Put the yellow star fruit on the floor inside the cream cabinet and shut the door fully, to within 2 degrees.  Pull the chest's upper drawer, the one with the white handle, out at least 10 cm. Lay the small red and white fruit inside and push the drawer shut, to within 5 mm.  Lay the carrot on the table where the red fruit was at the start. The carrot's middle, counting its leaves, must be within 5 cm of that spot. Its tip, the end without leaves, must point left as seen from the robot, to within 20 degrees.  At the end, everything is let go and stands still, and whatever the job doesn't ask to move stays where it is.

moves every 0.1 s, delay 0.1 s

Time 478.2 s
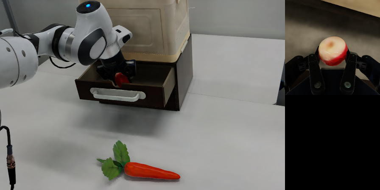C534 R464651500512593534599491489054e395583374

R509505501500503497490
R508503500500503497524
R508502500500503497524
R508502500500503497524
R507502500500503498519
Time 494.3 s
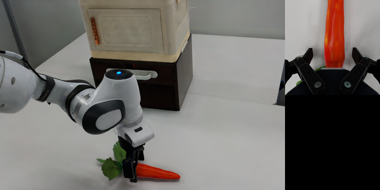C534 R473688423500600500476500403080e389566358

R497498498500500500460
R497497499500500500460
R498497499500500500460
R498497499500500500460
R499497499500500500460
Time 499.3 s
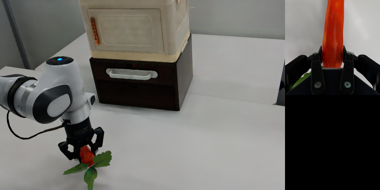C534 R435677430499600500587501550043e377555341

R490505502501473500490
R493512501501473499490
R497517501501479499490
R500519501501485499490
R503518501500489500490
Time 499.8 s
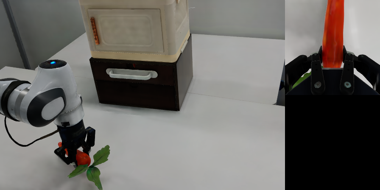C534 R430679430499600500566501575043e376555341

R505517503500492500490
R505516504500494500490
R506515505501496500490
R505514505
R505514504501498500490
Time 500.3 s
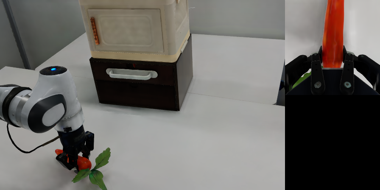C534 R430684429499600499558501581043e377555343

R505513504
R505510504
R505508505
R505506505
R505505505
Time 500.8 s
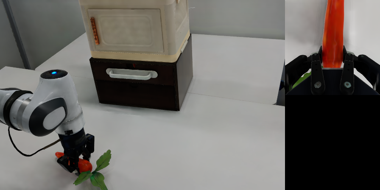C534 R430686429500600499556501583043e377556344

R505505505
R505505504
R505505504
R503503504
R502501504
R501500504
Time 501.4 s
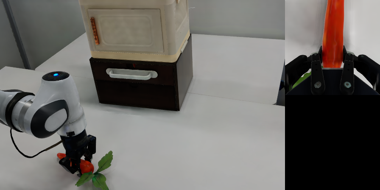C534 R431687429500600500557500582043e378556345

R500499503
hold
hold
hold
hold
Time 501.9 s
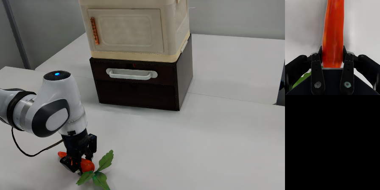C534 R431687430499600501557500582043e378557345

R499500499499500500526
R499500499499500500526
R499500499499500500526
R500500499499500500521
R500500498499500500507
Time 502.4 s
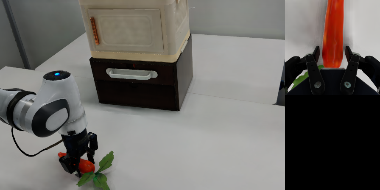C534 R431687430499600501557500582066e378557345

hold
hold
hold
hold
hold
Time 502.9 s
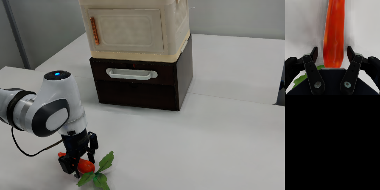C534 R431687430499600500557501582069e378557345

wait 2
R501489500
R501479500
R501457500
R500437498
R499422496
R498415495
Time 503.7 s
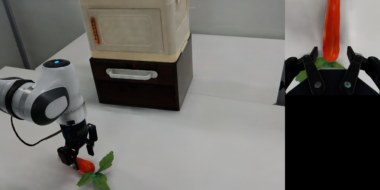C534 R431677431498600499556502583069e377555342

R498428494
R497444494
R498469495
R498487496
R498497497
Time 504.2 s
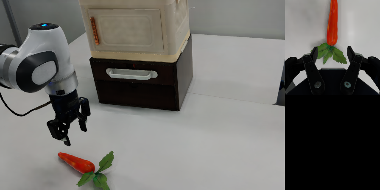C534 R431654431499600500556501583069e372552332

R499500497
R499500498
R499500498
R498500498
R498500499
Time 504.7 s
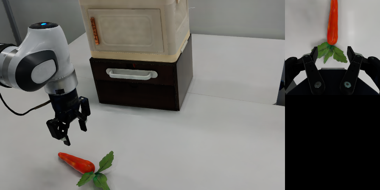C534 R431653430499600500556501583069e372552332

R498500499
R498500499
R498500498
R498500499
R499499499
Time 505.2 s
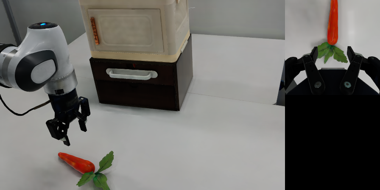C534 R431654430499600499557501582069e372552332

hold
hold
hold
hold
hold
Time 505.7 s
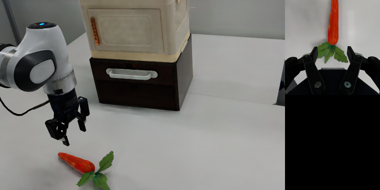C534 R431653430499600500557501582069e372552332

hold
hold
hold
hold
hold
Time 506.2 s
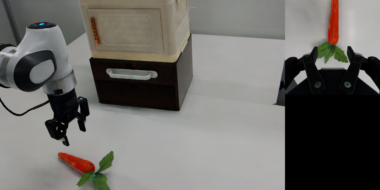C534 R431653430499600500557501582069e372552331

hold
hold
hold
hold
hold
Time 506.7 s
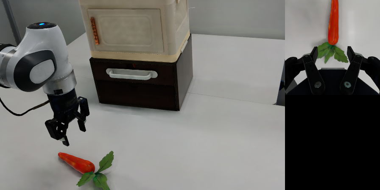C534 R431653430499600500557501582069e372552331

hold
hold
hold
hold
hold
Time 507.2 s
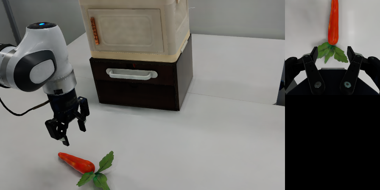C534 R431653430499600500557501582069e372552331

done
